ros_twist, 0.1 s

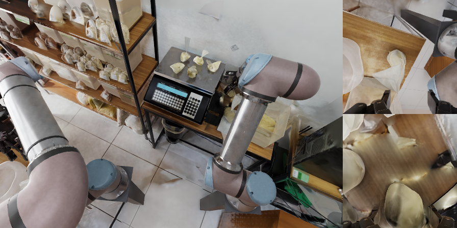R 660 -320 22, 7 12 -99, -64 77 5, 78. L 22 583 373, -50 -21 -84, 4 -97 22, 60. Camera -121 35 1058, 48 2 -88, 8 -100 2

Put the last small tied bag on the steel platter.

right_twist: {linear: {x: 0.000, y: 0.000, z: 0.000}, angular: {x: 0.00, y: 0.00, z: 0.00}}
right_gripper: {position: 0.038}
left_twist: {linear: {x: 0.000, y: 0.000, z: 0.000}, angular: {x: 0.00, y: 0.00, z: 0.00}}
left_gripper: {position: 0.060}
